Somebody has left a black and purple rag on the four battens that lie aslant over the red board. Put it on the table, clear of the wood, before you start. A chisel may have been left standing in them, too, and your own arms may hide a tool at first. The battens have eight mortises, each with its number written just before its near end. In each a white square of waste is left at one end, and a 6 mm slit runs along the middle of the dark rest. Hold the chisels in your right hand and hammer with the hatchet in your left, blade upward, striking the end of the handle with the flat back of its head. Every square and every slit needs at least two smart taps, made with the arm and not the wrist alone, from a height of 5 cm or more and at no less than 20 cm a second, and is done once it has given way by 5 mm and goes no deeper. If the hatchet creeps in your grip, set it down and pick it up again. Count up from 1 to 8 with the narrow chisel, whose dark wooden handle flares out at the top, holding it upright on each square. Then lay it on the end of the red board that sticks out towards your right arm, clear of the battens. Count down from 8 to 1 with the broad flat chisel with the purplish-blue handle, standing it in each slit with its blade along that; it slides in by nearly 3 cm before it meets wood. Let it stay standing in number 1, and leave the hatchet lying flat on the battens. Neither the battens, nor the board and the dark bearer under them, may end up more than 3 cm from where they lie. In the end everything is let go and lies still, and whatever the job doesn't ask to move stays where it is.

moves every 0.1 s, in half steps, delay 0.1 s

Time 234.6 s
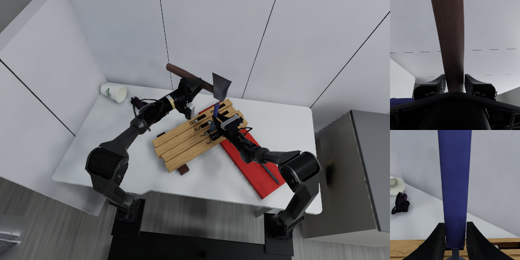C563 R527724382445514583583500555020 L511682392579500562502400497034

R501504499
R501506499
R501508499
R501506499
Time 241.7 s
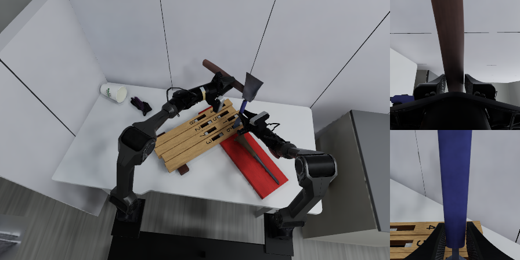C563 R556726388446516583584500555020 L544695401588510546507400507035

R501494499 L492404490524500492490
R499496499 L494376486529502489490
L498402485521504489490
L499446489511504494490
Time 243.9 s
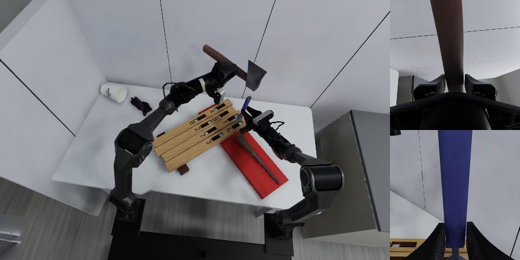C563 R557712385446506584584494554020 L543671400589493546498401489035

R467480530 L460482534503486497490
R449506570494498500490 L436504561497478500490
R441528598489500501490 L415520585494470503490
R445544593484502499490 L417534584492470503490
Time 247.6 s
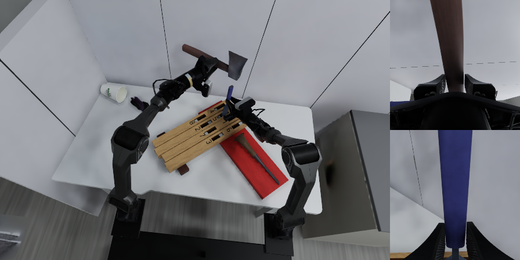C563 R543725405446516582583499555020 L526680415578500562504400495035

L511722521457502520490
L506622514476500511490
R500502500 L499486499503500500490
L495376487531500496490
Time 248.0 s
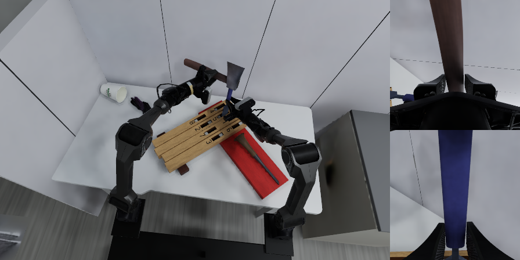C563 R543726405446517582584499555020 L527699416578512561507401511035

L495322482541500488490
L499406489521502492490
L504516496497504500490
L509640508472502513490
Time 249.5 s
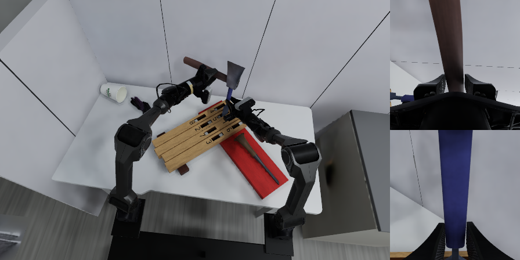C563 R543726405446516582583499555020 L527697416578512562508401509035

R500492497 L497382492522502488490
R501474493504500501490 L495380490523502486490
R501456487509500502490 L495394490521502489490
R503436481511500502490 L495404490522500491490
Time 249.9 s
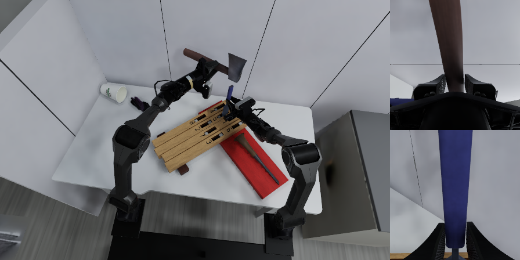C563 R543724405446515583583498555020 L527683416578502562502400500035

R505426474513500504490 L494408492519500491490
R503426473513500504490 L495434493517500494490
R503432473513498504490 L497454494510500495490
R497458492506498503490 L493472505506496497490
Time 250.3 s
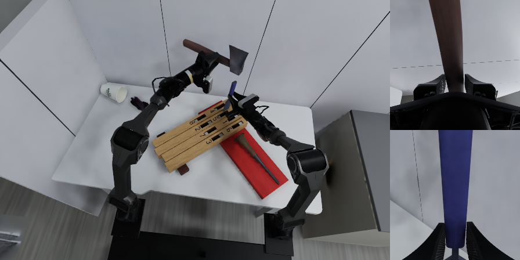C563 R544712403446507584584495555020 L527673415578494562499400492035

R492480512 L488484516504490498490
R483506539496500502490 L480500531501482499490
R477526558492500500490 L474516544497474500490
R478544556487500499490 L474530544493476502490
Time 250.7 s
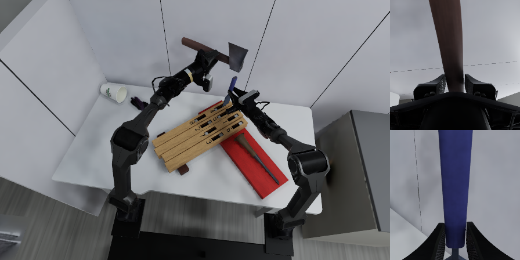C563 R542707406445504583583494555020 L525671417575492566498400491035

R482552549487500499490 L479544541490480505490
R488538527490500499490 L490536526493488505490
R492520512494500500490 L496522513499494504490
R494508503 L500506503
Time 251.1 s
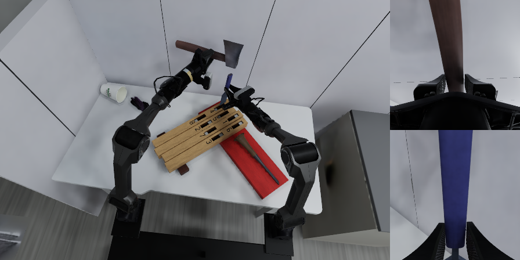C563 R540714413445509583583495555020 L522677423567497574500400496035

R494502500 L504494496
R497502500 L505490494506504500490
R497504500 L505490494504504501490
R497504500 L505490494
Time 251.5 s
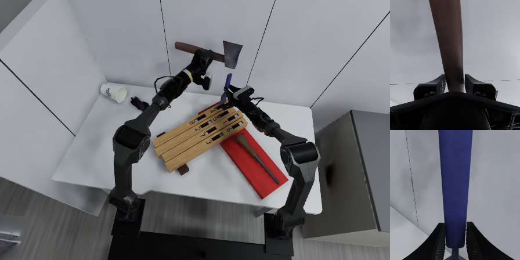C563 R540714413445509583583495556020 L521678424566498575501400497035

L504490496
L504490496
L503490497
L501492499
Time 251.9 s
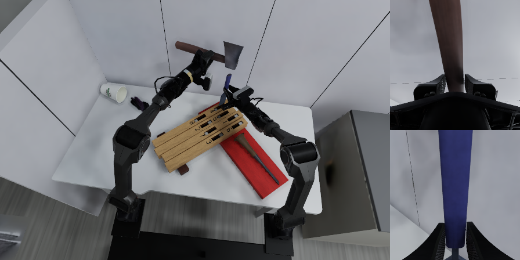C563 R539714413445510583583496556020 L522678423567498574502400496035

L500494500
L500496500
hold
hold
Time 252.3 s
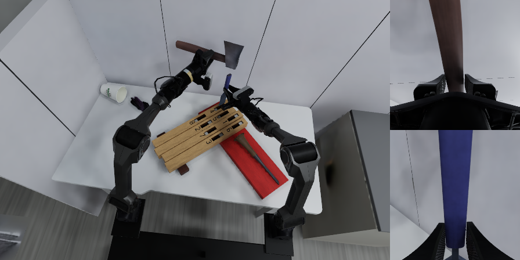C563 R539714413445510583583496556020 L522677423567497574501400495035

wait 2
R502512504497500500490 L497498500
R503524508496500499490 L496496499503498500490
R503536511493500499490 L496494499
R503542511493500496490 L496494499
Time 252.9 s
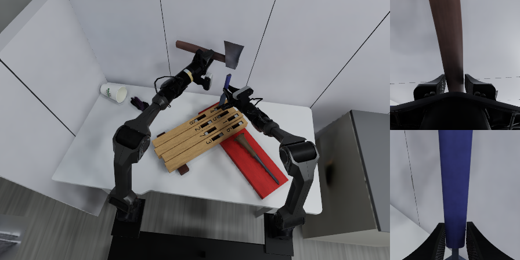C563 R539716414445511583583498556020 L522677423567497574501400495035

R502540510494500497490 L496494499501498501490
R502534510496500496490 L496494499
R502526507 L496496499
R503516506 L496496499
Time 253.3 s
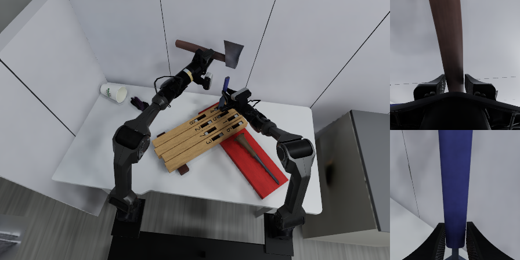C563 R539723415445515582583499556020 L522676423567496574501400494035

R504508504 L499548504492498506490
R506500503 L499600510481498512490
R504500501 L502660515471498517490
R504500501 L504702520461498519490
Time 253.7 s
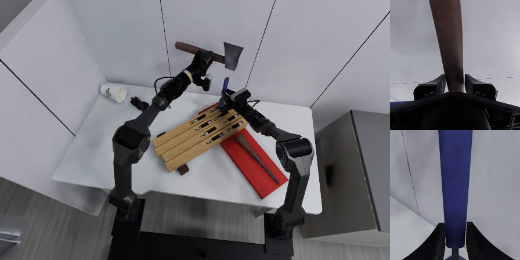C563 R539725416445516582583500556020 L522681423567500574503400497035

R504502501501500499490 L501608511479498511490
R506504503 L496492499501498501490
L491388489522498493490
R501500501 L491336483535498489490
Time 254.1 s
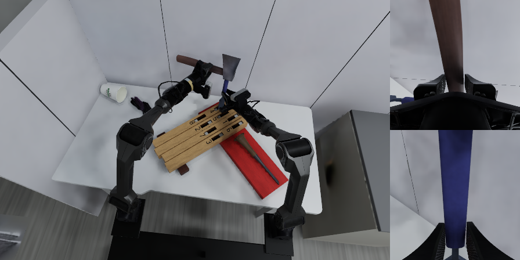C563 R539725416445516582583500556020 L522696424566511574507401508035

L495418490517500494490
L500528497496500504490
L506646511474500514490
L505730524457498523490
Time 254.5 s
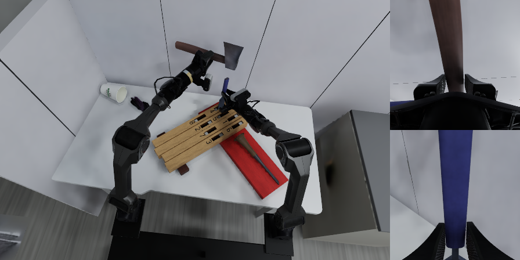C563 R539725416445516582583499556020 L522680423567499574503400496035

R501502501 L499632516475498515490
L492500500500498503490
L488382489524498495490
L488328484536498490490
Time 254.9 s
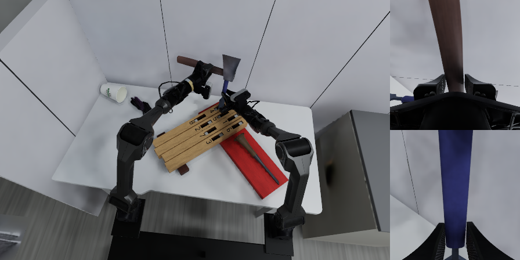C563 R539726416445516582583499556020 L522697424566511574507401508035

L492412490520500493490
L499522499497500503490
L502646513474500514490
L504732525456498525490
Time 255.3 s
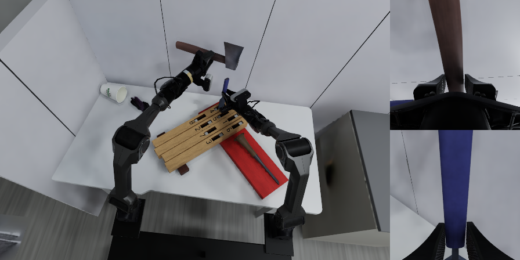C563 R539726416445516582583498556020 L522679422568498574502400496035

R499496499 L498636517474496517490
R499494499 L489504503497496503490
R499494499 L487408494518496495490
R499494499 L488380489527498495490
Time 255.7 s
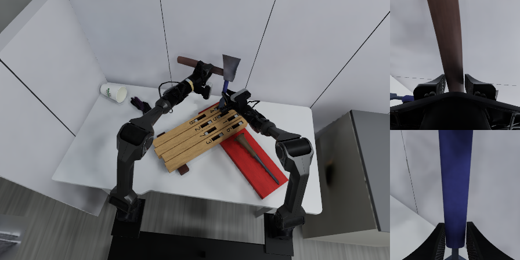C563 R539726416445516582583499556020 L522697424567511574507401509035

R499494499 L491404492520498493490
R499494499 L494446495511498497490
R499494499 L496486499
R500496500 L497512503
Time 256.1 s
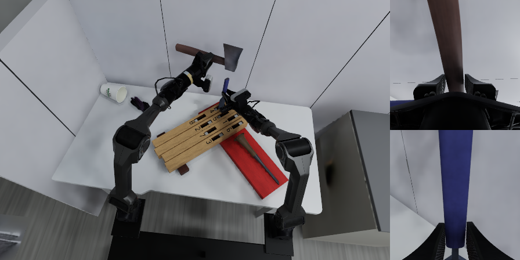C563 R539726416445516582583499556020 L522681423567500575503400497035

L499518504
L499518504
L499516504
L499516504
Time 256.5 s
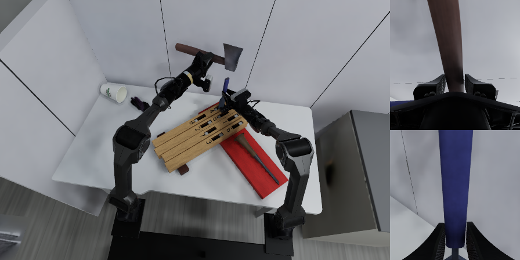C563 R539725416445515582583499556020 L522681423567500575504400496035

L497512503
L499508501
hold
hold
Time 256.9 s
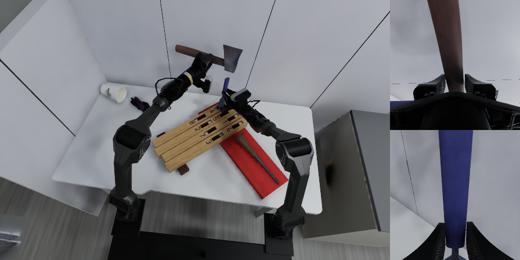C563 R539725416445515582583499556020 L521683423566502575505400498035

hold
L500496500
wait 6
R500480494503500500490 L498470496507502495490
R501462490504500501490 L497442494512502492490
R502440483509500502490 L497418492517500491490
R502430477511500502490 L495398490521500489490
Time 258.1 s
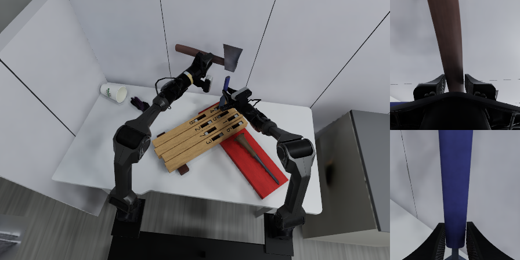C563 R539721416445513583583498555020 L521681424566500575504400497035

R503436476511500502490 L494418489517502491490
R503442476510498501490 L495444490511502494490
R500468462504500504490 L493470475507506498490
R496490445 L490488461507512504490
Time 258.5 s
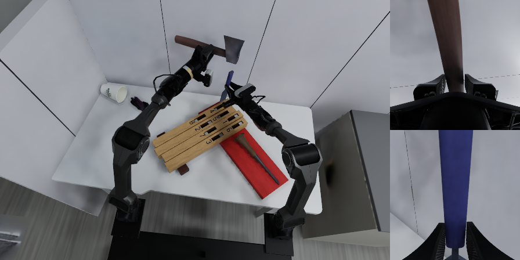C563 R540708413445506583583495555020 L521670423566492574500401489035

R490508413497502506490 L488494430510524507490
R484510387499502507490 L489492403512532508490
R478506366500502508490 L492488381513542509490
R478502355503502508490 L496486371513546509490
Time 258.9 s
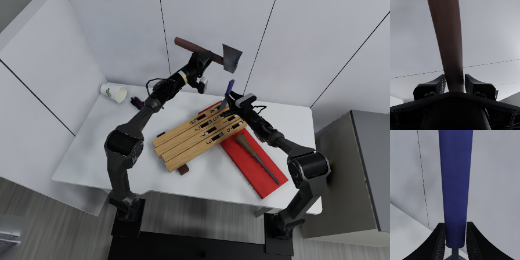C563 R539708398446507584584499554020 L519669412576491565502401484035

R477516362503500503490 L500502375509548511490
R476530375 L501524387501546511490
R479542408498500496490 L501546422492534512490
R483544436495500493490 L498560455485522511490
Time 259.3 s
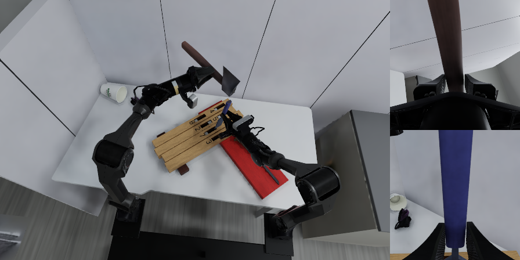C563 R534710375445505583583500555020 L521667389592492538502403475035

R491530468 L494550489485508505490
R498516485 L489536515486496501490
R501506493 L488520525489490498490
R500504494 L490516526489488498490
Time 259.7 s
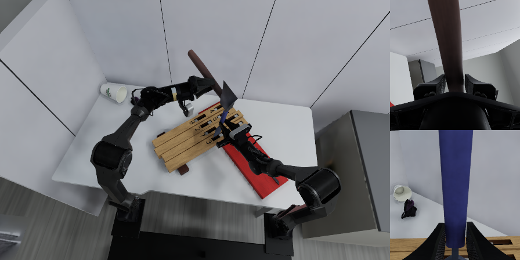C563 R533714369445509583584500555020 L521672382596497528504403476035

R500506494 L490516526489488498490
R500506494 L490516526489490498490
R500506497 L493514523490490496490
R500504497 L495510517491492498490
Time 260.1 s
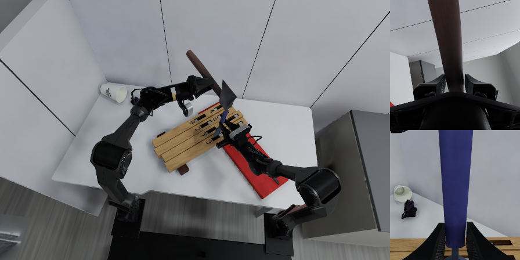C563 R533714369445508583583499555020 L520672383596497529504402478035

R499504499 L498508514496494499490
R500504500 L499506507
L500504503
L501504499
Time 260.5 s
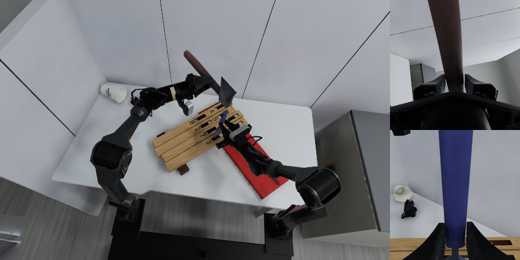C563 R533714369445508583583499555020 L519673386594497534504402481035

hold
hold
hold
L503498497
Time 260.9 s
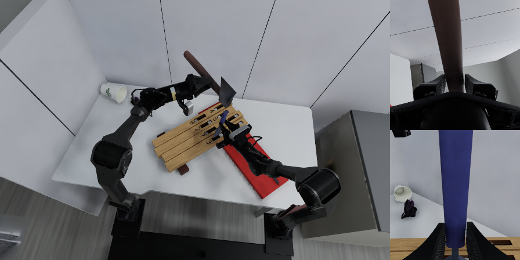C563 R533714369445508583583499555020 L519674386594498534504402481035

hold
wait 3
R497512503 L503498497
R495522506497498497490 L504498496
R493532510494500495490 L504498496
